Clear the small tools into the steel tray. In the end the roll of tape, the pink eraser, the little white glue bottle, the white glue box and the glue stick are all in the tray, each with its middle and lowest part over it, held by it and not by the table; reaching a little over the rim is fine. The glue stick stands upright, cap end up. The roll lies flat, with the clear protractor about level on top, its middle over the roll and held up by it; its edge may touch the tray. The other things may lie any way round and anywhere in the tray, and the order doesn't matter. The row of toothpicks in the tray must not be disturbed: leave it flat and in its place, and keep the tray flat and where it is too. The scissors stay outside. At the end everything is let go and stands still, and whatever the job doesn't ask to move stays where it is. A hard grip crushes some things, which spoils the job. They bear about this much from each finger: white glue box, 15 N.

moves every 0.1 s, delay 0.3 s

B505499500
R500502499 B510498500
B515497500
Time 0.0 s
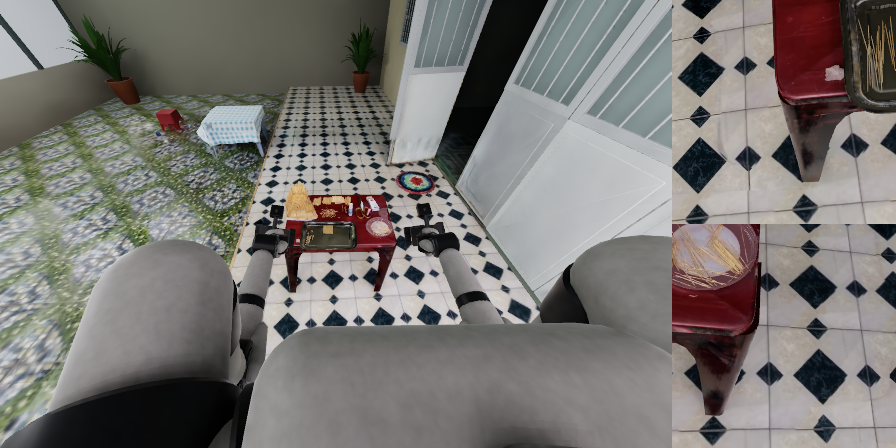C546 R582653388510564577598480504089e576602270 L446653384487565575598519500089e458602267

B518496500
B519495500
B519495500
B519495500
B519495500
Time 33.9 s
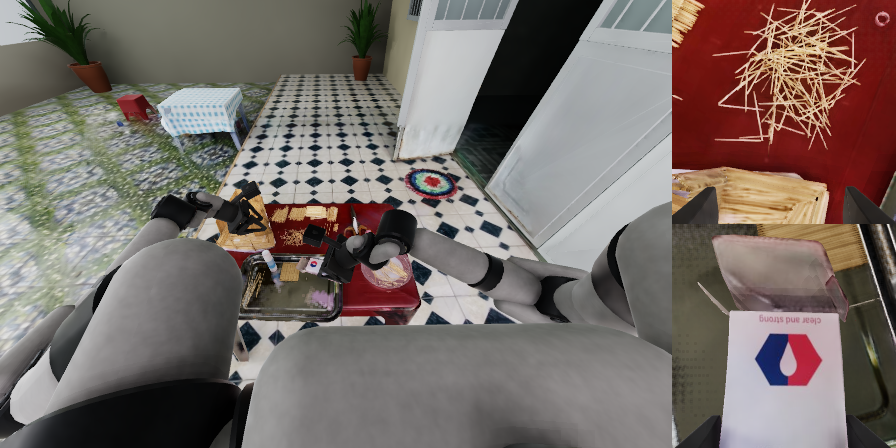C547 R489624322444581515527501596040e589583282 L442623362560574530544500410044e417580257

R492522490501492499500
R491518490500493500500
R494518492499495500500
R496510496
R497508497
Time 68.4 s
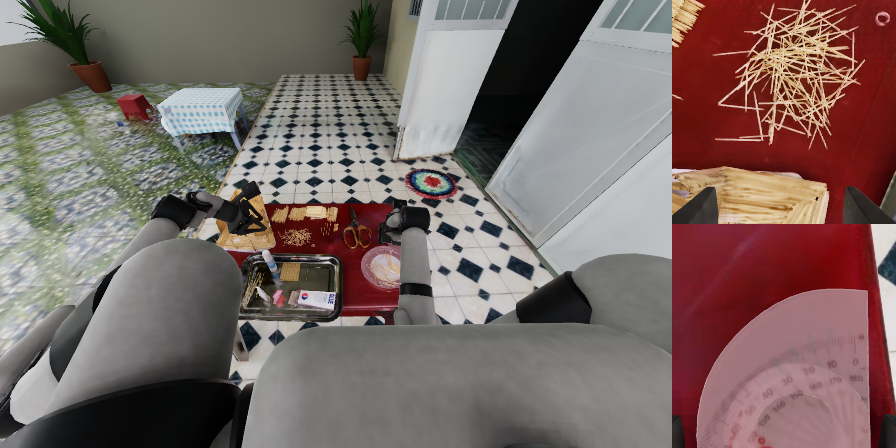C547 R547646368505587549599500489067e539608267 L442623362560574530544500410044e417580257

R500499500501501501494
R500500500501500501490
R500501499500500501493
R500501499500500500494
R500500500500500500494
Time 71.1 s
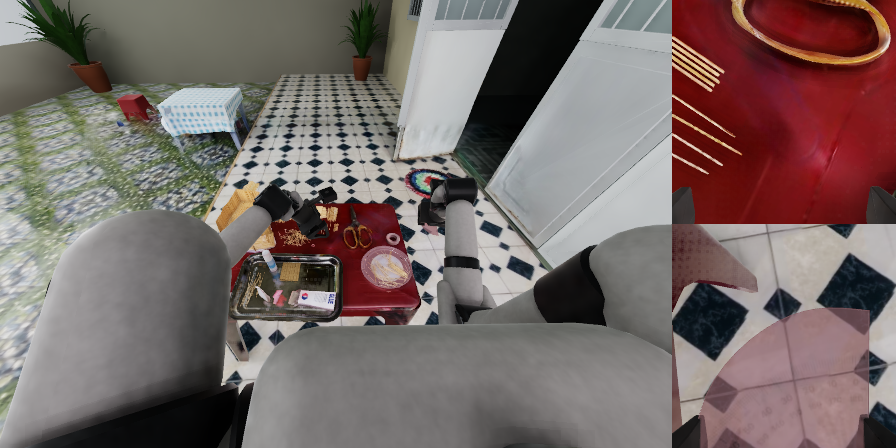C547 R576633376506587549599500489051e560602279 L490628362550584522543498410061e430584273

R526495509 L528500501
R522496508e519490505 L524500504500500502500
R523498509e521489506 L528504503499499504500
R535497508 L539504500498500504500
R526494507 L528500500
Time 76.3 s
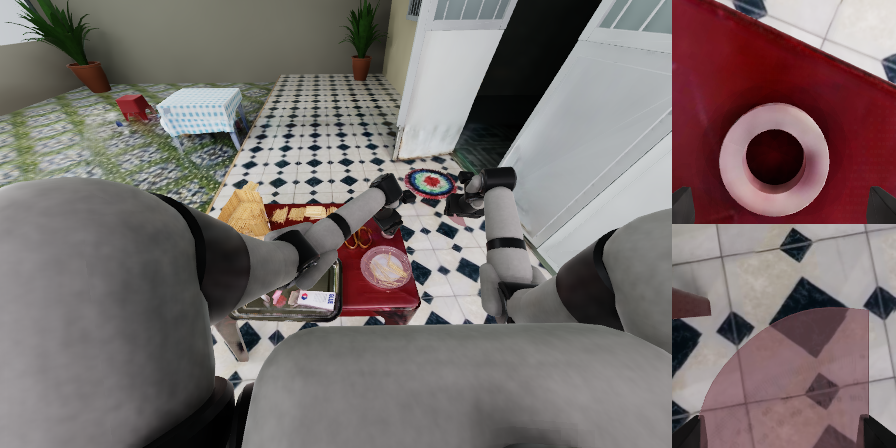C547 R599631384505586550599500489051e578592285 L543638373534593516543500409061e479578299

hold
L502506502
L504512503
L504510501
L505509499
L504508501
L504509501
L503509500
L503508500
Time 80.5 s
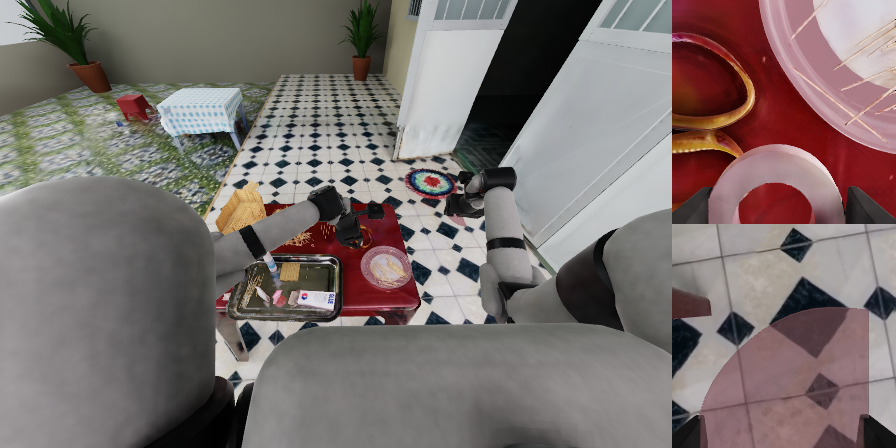C547 R599631384505586550599500489051e578592285 L512632352538592505510502401046e437575286

L468503476499509500500
L473505485498504501500
L474505484498505501500
L475502480499508500500
L467504478499508501500
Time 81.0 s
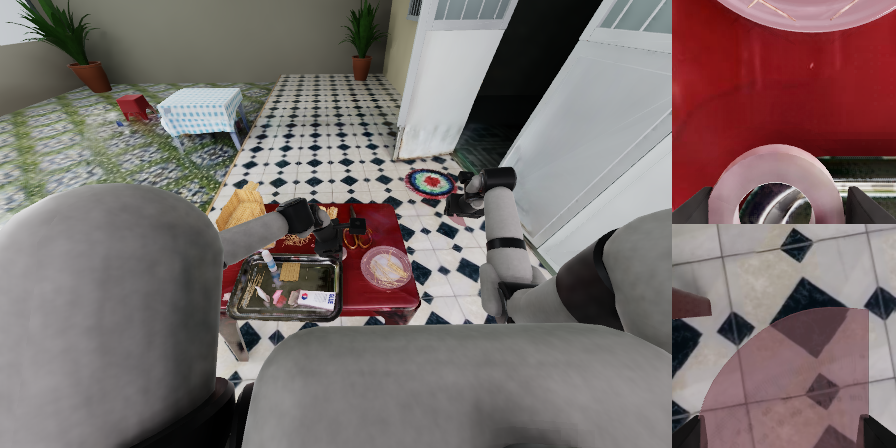C547 R599631384505586550599500489051e578592285 L499634342537593500498501400046e424569277

L475505485499504501500
L483509487499503500500
L487511489499504499500
L486512489499504500500
L489508495
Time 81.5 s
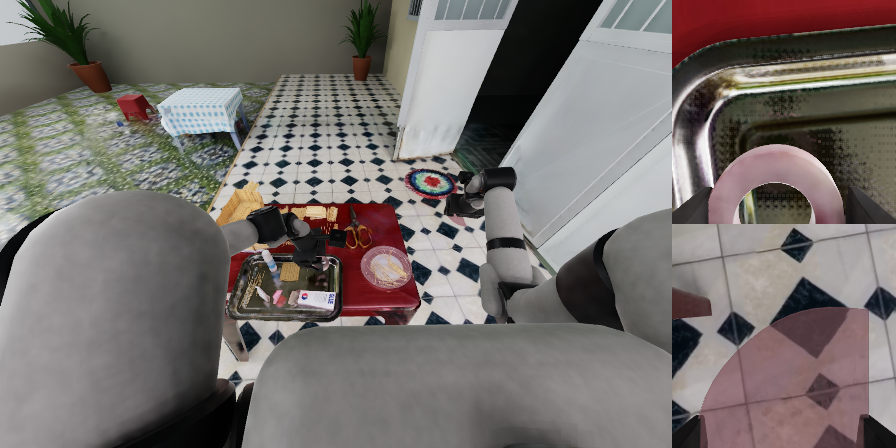C547 R599631384505586550599500489051e578592285 L488636334536593495488500401046e416562270

L495509499
L498511501
L499512501
L501510500
L501509500
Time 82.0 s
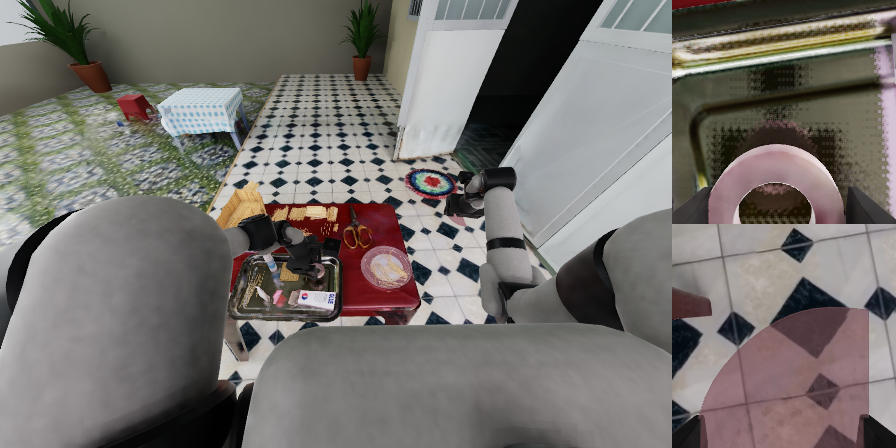C547 R599631384505586550599500489051e578592285 L484639330536593492483498401046e414562267

L500507500
L500507500
L501508500
L501508500
L501505500500500499514
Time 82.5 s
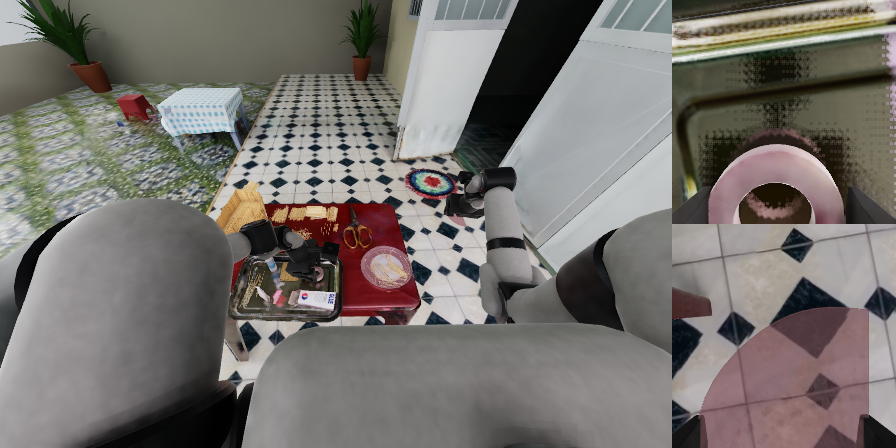C547 R599631384505586550599500489051e578592285 L484643330536593492484498401046e415564267

L501502500
L500501500500500500512
hold
hold
hold
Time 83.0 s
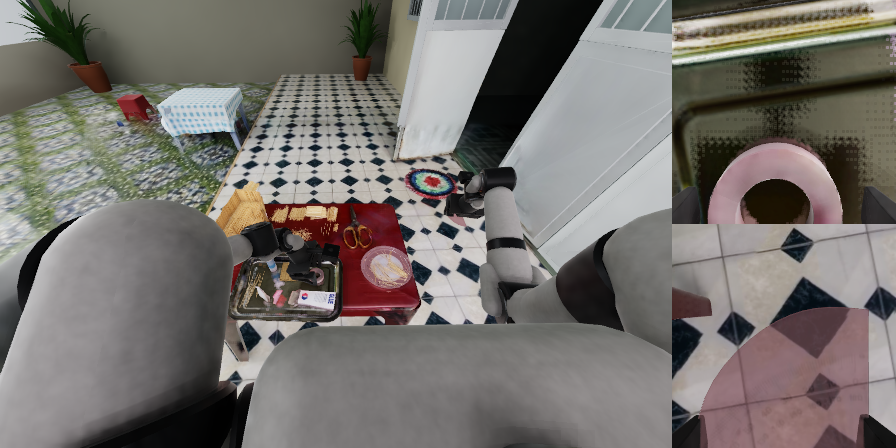C547 R599631384505586550599500489051e578592285 L484645330537593492483499401058e415565267

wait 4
R495500497500498500500 L498495500
R489500495500495500500 L495489501
R477499491500490501500 L489479508
R469501487500487501500 L483471516
R475501489500489500500 L485475515
R477502489500490500500 L488483519
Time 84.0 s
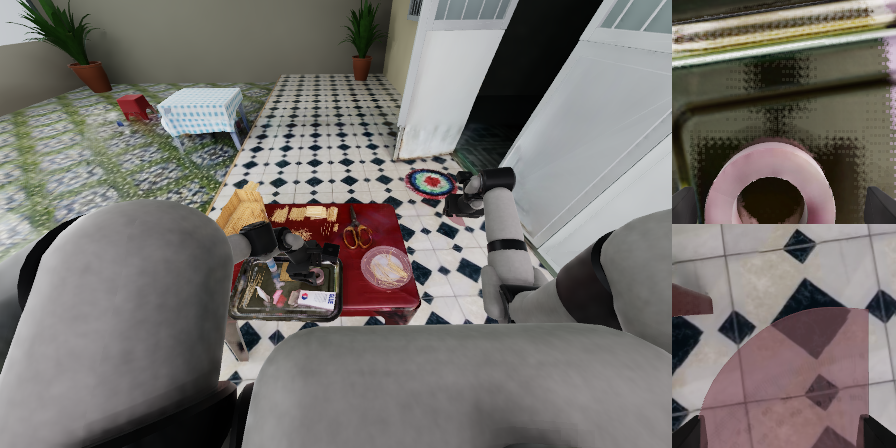C547 R598630384505586550600499492051e579593284 L484644330537592492483498401059e415564267

R474500488500488500500 L487489524
R468500486500486501500 L484489532
R481501490499492501500 L493490521
R483501491500492500500 L495492521
R475500489500489500500 L491493526
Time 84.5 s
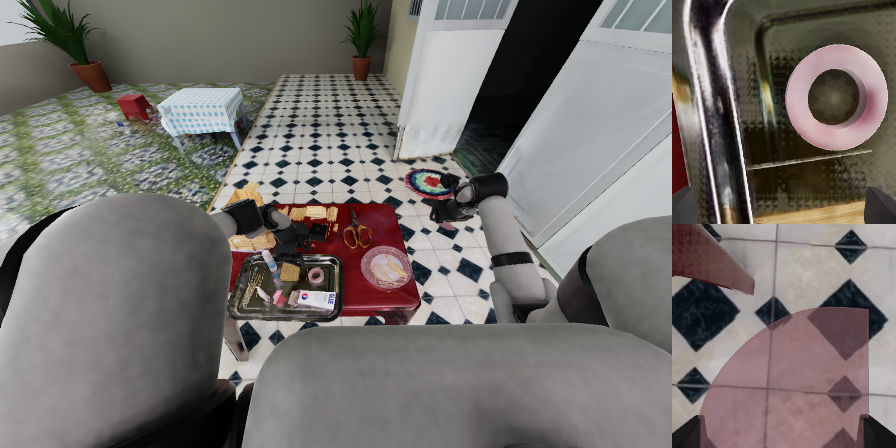C547 R583630378493586550599500514051e584595277 L475634340536593492484498401059e414559269

R467500487500486501500 L486492535
R480500492500491500500e512496494 L492491524
R481499492501491500500e513494495 L495492522
R477499490501489499500 L491493527
R470497488501487500500 L486492535
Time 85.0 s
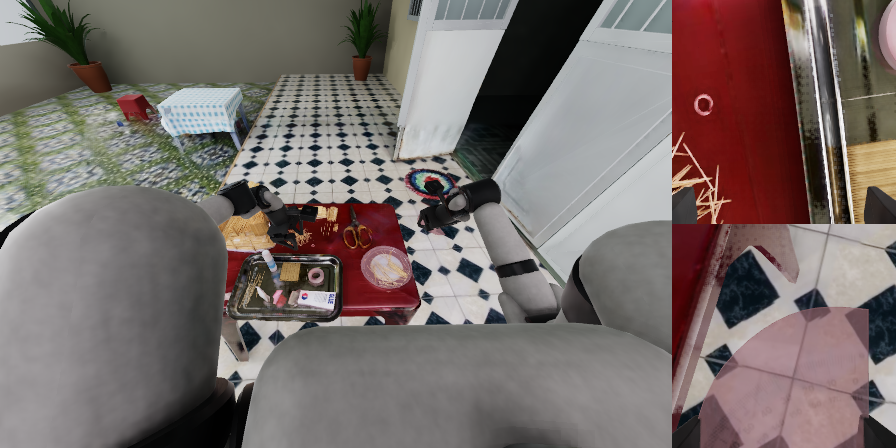C547 R573631373485587547595500530051e588595273 L469631352537593492484498401059e417561274

R481498492501492500500 L493491524
R479498491501490500500 L496492522
R470500488500486500500 L491493526e515494520
R467499487500486501500 L488493529e516491521
R470496489501487501500 L494489522
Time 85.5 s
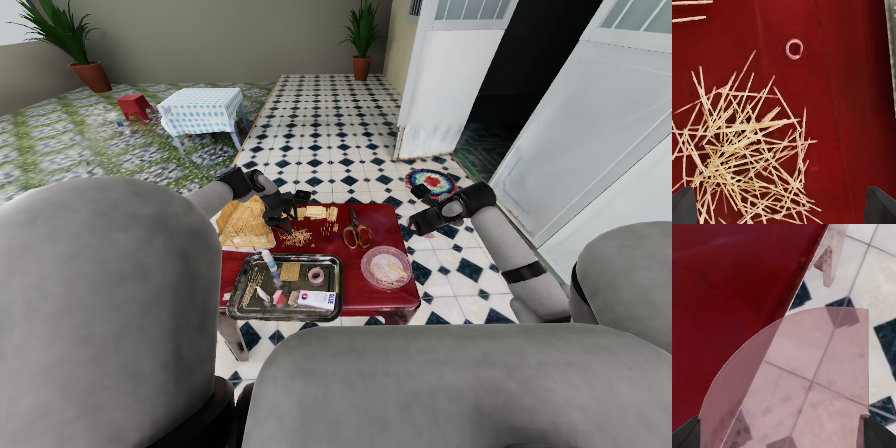C547 R562632368477587545589499546051e593593271 L464628365537593493484499401059e423563281

R468494489502485500500e512486504 L500493514
R468496488501486500500e511485506 L500497509
R471496489501487500500 L498499505
R470495490502486500500 L499497503e500490503
R469495490502486500500 L500497501e499489503
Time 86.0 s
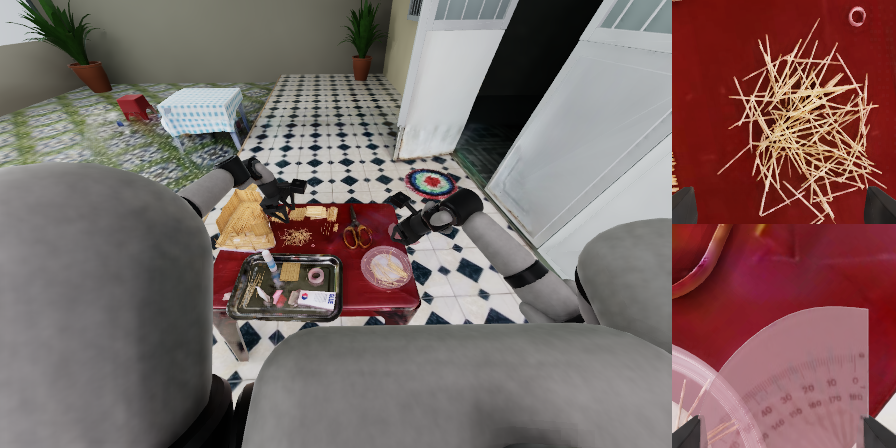C547 R547633361467587537576501564051e597589270 L460626374537593493484499401059e429561288

R470496489501487500500 L501497501
R468495490501486500500
R470496490501486501500
R471497491501487500500
R470499489501486499500 Le499492501
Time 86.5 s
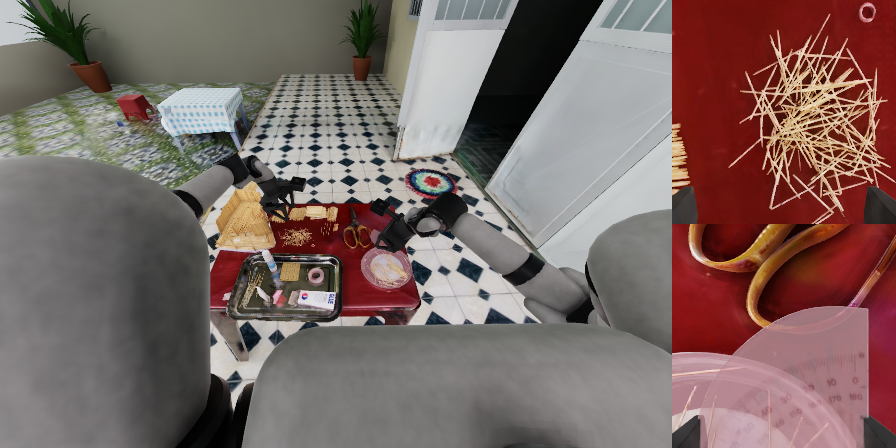C547 R531633353459587528558501581051e599583274 L460625376537593493484499401059e430559290

R470499489500487500500 Le500491502
R470497491501487501500 L499499502
R470498491501486500500 L498499502
R470499489500487500500
R469498490501487501500
